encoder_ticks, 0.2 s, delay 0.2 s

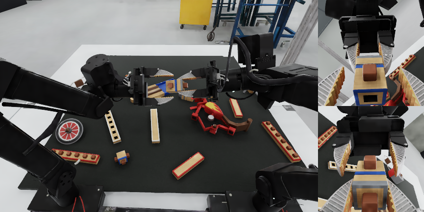R joints 23 57 44 -14 -55 -69, 207 -52 295, 17 95 -26, 71 6 70, 30. L joints -31 78 30 60 62 36, 204 -5 291, -5 -99 9, -70 -3 -72, 58. Camera -195 -3 566, 75 4 -66, 4 -100 -1
2312,2694,2549,1892,1418,1265,30,1698,2938,2388,2734,2754,2463,58

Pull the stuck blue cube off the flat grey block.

2312,2694,2549,1892,1418,1265,0,1696,2954,2387,2742,2729,2464,57
